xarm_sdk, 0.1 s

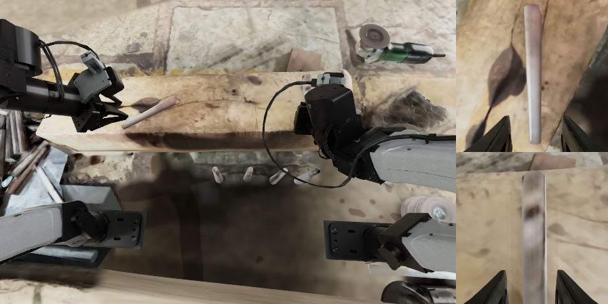R 309 -179 30, 73 0 -68, 0 -100 0, 36. L 263 273 84, 28 -45 -85, -85 -53 1, 37. Camera 47 2 533, 27 3 -96, 4 -100 -2
right.set_servo_cartesian([309.0, -178.8, 29.9, -179.9, -47.2, -0.2])
right.set_gripper_position(308)
left.set_servo_cartesian([263.0, 273.2, 83.8, 179.6, -32.0, -58.0])
left.set_gripper_position(325)

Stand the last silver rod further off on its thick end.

right.set_servo_cartesian([308.0, -179.1, 24.4, -180.1, -46.8, 0.1])
right.set_gripper_position(311)
left.set_servo_cartesian([268.1, 269.9, 91.1, 179.3, -34.5, -58.4])
left.set_gripper_position(317)
